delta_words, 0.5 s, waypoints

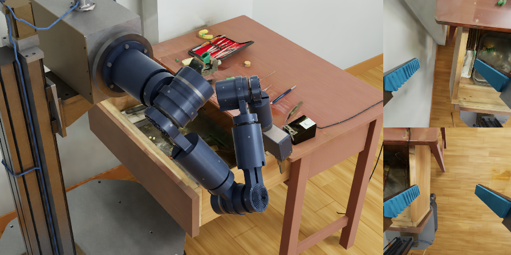R 227 1101 1310, 22 95 21, 63 3 -78, 92. L -261 1103 2018, 21 96 19, 67 0 -74, 92. Base. Camera 1185, 0 60 80, 100 0 0

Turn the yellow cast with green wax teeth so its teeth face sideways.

R right 0 tipaway 0 close 1 L tipaway 0 B523509505
